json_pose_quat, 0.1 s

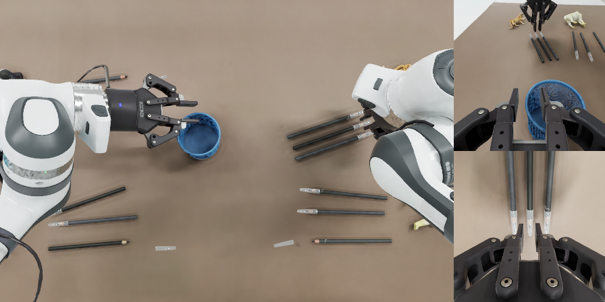R 602 -299 40, 0 0 -100, 95 32 0, 18. L 605 74 126, 7 -88 -47, -100 -8 0, 31. Camera 437 13 883, 12 -1 -99, -1 -100 1
{"right": {"position": [0.602, -0.299, 0.040], "rotation": [0.001, 0.583, 0.812, 0.000], "gripper": 0.018}, "left": {"position": [0.605, 0.074, 0.126], "rotation": [0.348, 0.630, -0.582, 0.377], "gripper": 0.031}}

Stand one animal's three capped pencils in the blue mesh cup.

{"right": {"gripper": 0.059}, "left": {"gripper": 0.032}}
